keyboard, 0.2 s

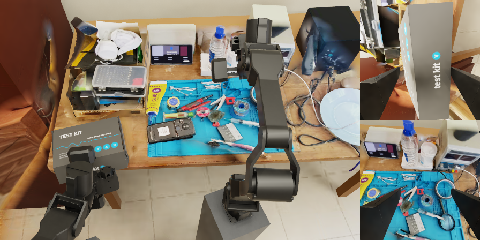R 176 653 591, 1 77 63, 100 -5 5, 86. L -254 795 361, -9 54 84, 7 84 -54, 86. Camera 859, 0 84 54, 100 0 0

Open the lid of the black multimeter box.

L> a1 r12 i2
